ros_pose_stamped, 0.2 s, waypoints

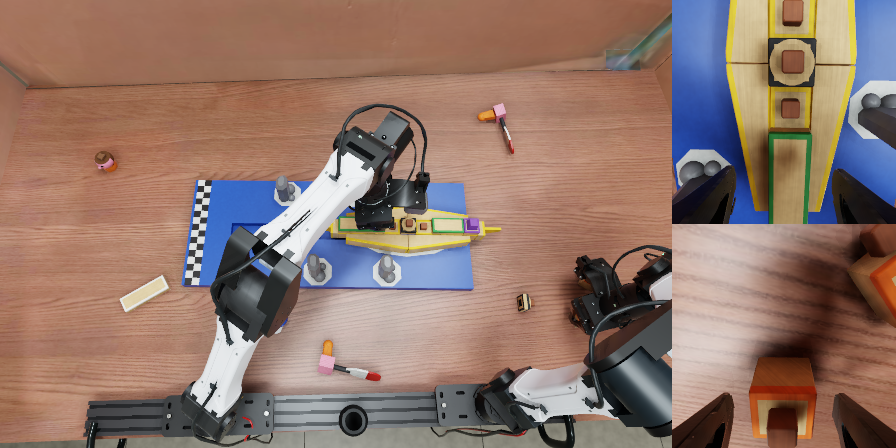R 153 -466 34, 0 1 -100, 23 -97 -1, 57. L 352 -63 113, -2 -21 -98, -100 5 1, 57. Camera 32 32 909, 36 -1 -93, -4 -100 0
right_pose: {position: {x: 0.1535, y: -0.4662, z: 0.0341}, orientation: {x: -0.993, y: -0.118, z: 0.002, w: 0.004}}
right_gripper: {position: 0.0571}
left_pose: {position: {x: 0.3524, y: -0.0625, z: 0.1125}, orientation: {x: 0.685, y: -0.721, z: 0.071, w: 0.081}}
left_gripper: {position: 0.0566}

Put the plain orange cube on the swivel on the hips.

right_pose: {position: {x: 0.1532, y: -0.4661, z: 0.0263}, orientation: {x: -0.993, y: -0.117, z: 0.004, w: 0.005}}
right_gripper: {position: 0.0570}
left_pose: {position: {x: 0.3525, y: -0.0636, z: 0.1180}, orientation: {x: 0.683, y: -0.721, z: 0.079, w: 0.080}}
left_gripper: {position: 0.0572}
